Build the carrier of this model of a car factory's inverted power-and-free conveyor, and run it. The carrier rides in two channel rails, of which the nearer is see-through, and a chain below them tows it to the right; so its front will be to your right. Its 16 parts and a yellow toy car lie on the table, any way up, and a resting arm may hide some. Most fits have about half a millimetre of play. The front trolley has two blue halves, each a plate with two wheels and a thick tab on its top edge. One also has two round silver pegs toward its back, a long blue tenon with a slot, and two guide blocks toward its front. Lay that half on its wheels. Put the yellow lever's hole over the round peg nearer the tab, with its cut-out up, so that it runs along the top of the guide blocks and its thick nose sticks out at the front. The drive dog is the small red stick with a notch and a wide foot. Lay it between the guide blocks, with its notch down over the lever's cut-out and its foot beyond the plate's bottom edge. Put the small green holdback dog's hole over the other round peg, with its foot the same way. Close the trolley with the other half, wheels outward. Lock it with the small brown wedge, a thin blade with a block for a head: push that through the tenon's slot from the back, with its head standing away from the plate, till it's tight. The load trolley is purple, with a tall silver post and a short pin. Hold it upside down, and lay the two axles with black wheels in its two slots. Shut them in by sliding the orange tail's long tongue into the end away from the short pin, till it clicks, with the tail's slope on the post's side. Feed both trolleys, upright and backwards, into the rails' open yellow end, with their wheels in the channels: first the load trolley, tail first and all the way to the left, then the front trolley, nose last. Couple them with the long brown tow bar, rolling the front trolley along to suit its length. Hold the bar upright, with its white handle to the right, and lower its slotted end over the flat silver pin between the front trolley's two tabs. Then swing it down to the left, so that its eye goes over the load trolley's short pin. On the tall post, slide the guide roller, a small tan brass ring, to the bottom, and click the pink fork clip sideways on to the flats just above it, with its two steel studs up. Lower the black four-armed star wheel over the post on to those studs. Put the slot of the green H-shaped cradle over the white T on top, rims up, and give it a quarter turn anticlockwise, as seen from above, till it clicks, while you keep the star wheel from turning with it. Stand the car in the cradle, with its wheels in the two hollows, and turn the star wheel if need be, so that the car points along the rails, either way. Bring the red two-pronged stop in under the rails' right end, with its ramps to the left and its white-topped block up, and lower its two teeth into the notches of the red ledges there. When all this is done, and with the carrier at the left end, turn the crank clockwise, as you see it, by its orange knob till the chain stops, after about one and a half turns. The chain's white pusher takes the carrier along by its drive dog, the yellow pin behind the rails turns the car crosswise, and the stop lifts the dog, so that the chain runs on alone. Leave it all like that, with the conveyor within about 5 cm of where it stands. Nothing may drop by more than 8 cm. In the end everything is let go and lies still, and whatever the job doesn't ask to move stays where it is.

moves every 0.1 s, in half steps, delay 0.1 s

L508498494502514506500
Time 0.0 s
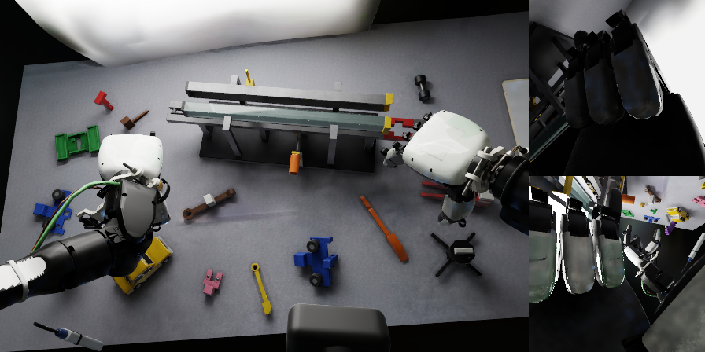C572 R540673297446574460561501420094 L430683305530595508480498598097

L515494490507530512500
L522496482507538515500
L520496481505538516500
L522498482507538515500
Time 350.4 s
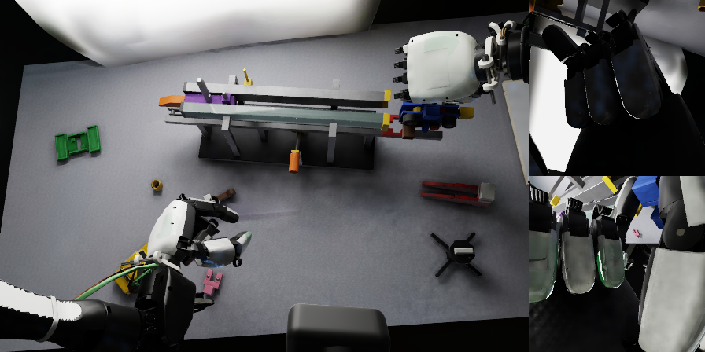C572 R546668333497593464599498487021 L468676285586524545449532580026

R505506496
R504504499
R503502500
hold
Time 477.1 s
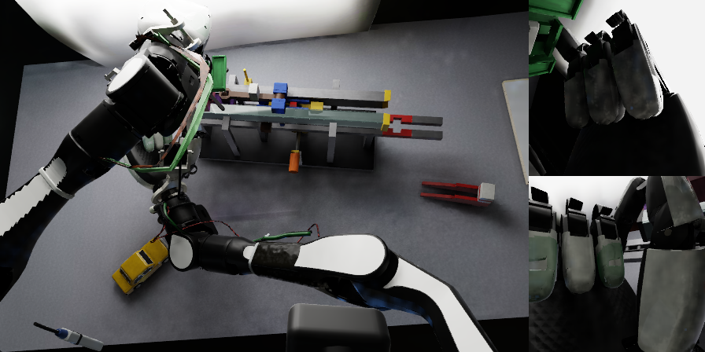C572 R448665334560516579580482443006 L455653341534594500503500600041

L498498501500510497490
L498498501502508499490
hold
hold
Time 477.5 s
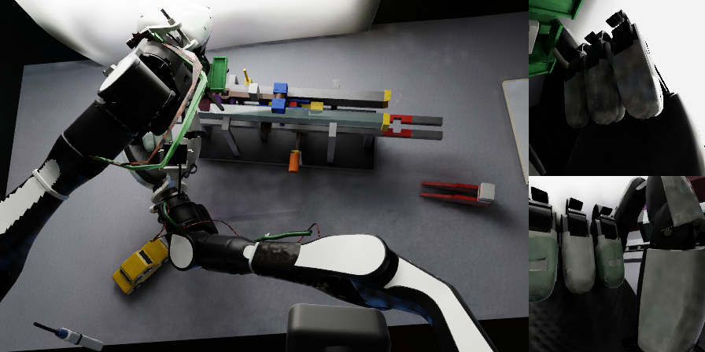C572 R448665334559516579580481443006 L455653341535593498507500600041

hold
hold
hold
hold
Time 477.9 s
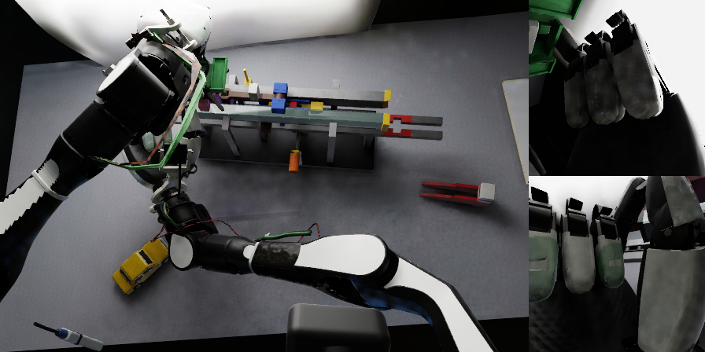C572 R448665334559516579580481443006 L455653341536593498507500600041

hold
R500500500500500500516 L500500500500500500521
R500500500500500500516 L500500500500500500521
R500500500500500500512 L500500500500500500518
R510502500500504500507 L500498503501500502511
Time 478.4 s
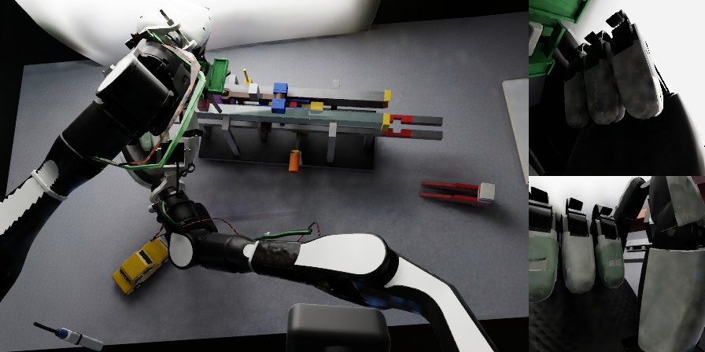C572 R446664334557516580582481445011 L454654341536593497507500600049

R512506498500504500506 L500498503501500502508
R507504496500504500505 L501498502500500500506
R504504499 L503498500500500500505
L501498502500500500505
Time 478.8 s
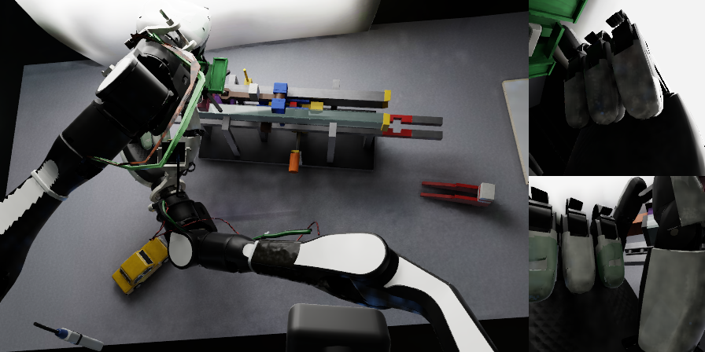C572 R447664334559516579580482443013 L454654341535594497507500600052

hold
R493506485 L503486500
R487514474 L504474499
R481518467 L506466501
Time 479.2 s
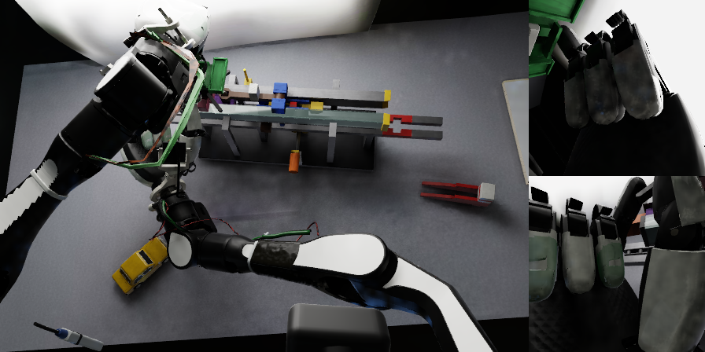C572 R447665333560516578580482443013 L454651341535594498507500600053

R481516467 L504468499
R483512473 L503474500
R486508480 L503480500
R490506485 L503484500
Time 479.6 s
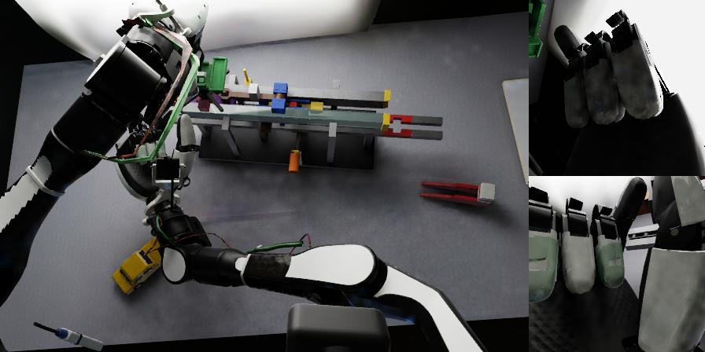C572 R444667328559516579580482443013 L454646341535594498507500600053

R491506486 L502484499
R493506488 L500484500
R491506486 L501484502
R491506486 L503486500
